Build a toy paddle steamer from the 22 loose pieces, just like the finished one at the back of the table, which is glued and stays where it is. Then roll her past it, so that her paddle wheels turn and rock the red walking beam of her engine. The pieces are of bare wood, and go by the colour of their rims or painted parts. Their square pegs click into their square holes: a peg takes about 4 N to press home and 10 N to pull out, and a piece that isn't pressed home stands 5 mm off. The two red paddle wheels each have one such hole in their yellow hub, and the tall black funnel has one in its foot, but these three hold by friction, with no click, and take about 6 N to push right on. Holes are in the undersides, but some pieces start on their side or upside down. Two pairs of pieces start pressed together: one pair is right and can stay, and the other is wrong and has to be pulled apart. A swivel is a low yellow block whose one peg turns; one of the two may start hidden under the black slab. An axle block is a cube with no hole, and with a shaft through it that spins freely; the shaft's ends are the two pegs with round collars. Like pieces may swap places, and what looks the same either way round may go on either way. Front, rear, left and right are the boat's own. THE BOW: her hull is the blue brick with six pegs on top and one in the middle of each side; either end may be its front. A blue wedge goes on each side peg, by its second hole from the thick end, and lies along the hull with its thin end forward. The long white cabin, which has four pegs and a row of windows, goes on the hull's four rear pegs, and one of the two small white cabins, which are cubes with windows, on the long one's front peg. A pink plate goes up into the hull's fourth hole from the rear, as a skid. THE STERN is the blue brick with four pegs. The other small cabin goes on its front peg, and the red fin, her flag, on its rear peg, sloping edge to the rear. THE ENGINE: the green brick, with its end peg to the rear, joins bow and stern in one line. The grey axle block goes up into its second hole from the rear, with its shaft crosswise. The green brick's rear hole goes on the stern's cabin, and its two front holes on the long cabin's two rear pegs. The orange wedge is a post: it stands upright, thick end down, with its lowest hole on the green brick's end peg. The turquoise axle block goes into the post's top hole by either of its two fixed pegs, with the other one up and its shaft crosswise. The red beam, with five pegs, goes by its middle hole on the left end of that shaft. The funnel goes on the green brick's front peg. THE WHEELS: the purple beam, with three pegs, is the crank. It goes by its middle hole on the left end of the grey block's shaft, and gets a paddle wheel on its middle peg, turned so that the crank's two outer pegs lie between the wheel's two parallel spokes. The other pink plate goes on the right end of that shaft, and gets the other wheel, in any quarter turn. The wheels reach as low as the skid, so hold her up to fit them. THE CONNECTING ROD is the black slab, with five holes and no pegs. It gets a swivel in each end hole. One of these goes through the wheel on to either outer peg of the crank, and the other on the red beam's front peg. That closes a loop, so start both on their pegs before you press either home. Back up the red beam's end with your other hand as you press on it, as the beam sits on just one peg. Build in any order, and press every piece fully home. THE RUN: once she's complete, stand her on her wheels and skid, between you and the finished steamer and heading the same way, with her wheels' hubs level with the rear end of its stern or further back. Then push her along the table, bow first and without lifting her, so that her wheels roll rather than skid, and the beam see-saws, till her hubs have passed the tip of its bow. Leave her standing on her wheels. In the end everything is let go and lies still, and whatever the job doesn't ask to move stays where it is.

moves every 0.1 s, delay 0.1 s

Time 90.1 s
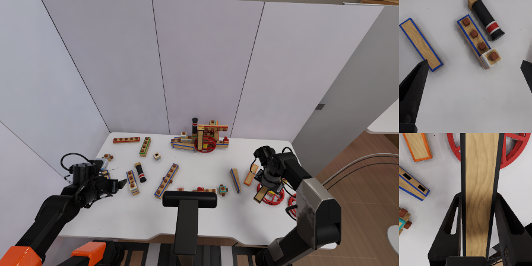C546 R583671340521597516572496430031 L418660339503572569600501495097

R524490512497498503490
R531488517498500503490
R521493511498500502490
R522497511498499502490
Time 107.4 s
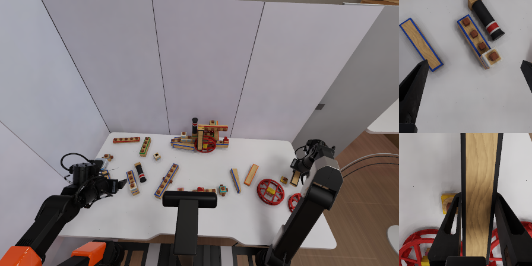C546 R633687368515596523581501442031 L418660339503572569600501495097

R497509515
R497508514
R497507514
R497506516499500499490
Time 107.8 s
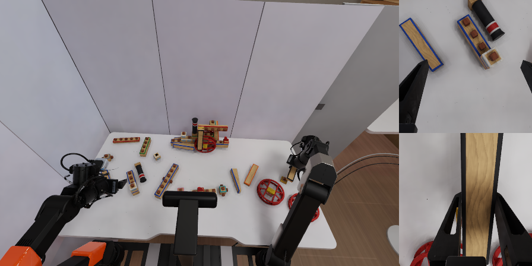C546 R632688374515596523581502442031 L418660339503572569600501495097

R498507510
R501506503500500500490
R504504498502501501490
R502506498
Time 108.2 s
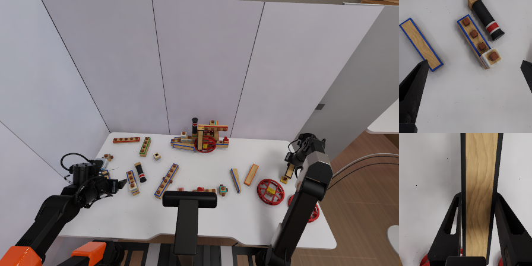C546 R632690377514596524581502442031 L418660339503572569600501495097

R500506499500501500490
R498505501
R498506501
R498508501499500499490
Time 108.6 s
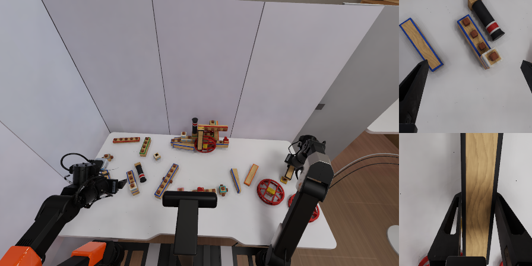C546 R632691377515596524581502441031 L418660339503572569600501495097

R497508501
R498505501
R499503501
hold
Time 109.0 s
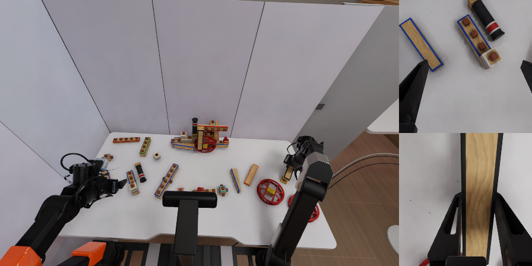C546 R632693377515596523581502442031 L418660339503572569600501495097

hold
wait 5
R500502501499499500490
R499505501
R499506501
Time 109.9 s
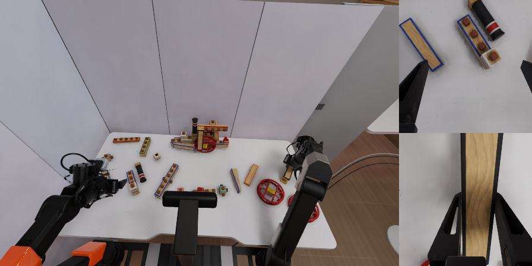C546 R632693377516596523581501442031 L418660339503572569600501495097

R499505500
R500504500
R500504500
R500504500
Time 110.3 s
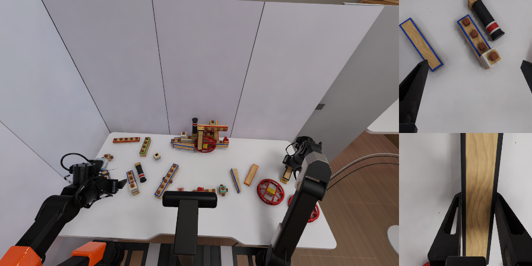C546 R631695377515596523581501442031 L418660339503572569600501495097

R500505499
R500504500
hold
hold
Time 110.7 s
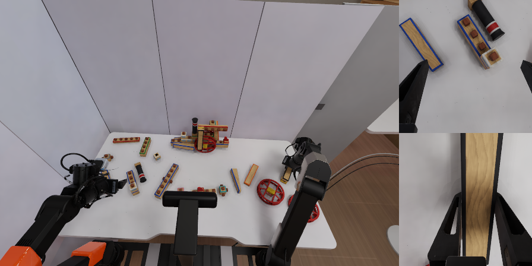C546 R631696377515596523581501442031 L418660339503572569600501495097

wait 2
R500503499499500501490
R499506499
R499507498
R499509498498500500490
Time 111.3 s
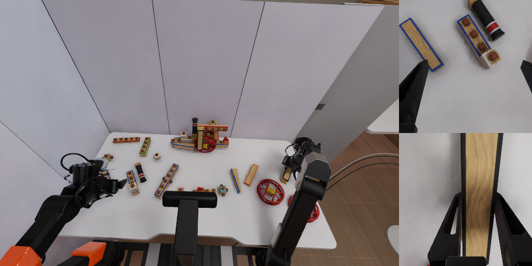C546 R631697377515596523581501442031 L418660339503572569600501495097

R499510498
R499511497497500501490
R499513497497500502490
R498515496497500502490
